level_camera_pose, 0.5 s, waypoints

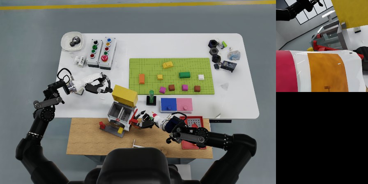R -31 1040 309, -100 8 1, 5 45 89, 20, tips -71 113 181, -80 164 200, -69 120 145, -87 120 134, -108 124 127. L -152 932 431, 87 18 -47, 44 17 88, 17, tips -1 144 169, 5 187 182, 17 144 132, 32 153 122, 53 161 116. Camera 1207, -1 91 41, 100 2 0
R492760327400508501505545589020t500500500i500500500m500500500r500500500l500500500 L462733358587518453544517588017t500500500i500500500m500500500r500500500l500500500

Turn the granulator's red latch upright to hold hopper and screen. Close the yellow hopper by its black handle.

R492760327400508501504545589004t500499500 L459733351587517453544517588003
